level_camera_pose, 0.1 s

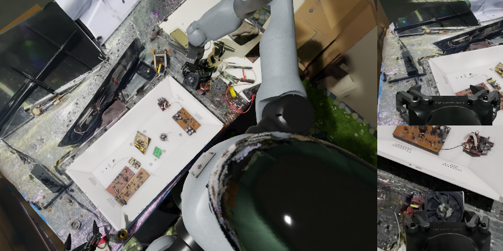R 15 1024 494, -10 96 -24, -92 0 38, 82. L -415 853 -209, -38 60 70, 88 -1 48, 102. Camera 1076, 0 97 22, 100 0 0
R504756374490596476408500538082 L396713198462560570588499548102

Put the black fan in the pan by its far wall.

R504749373490596475408500539040
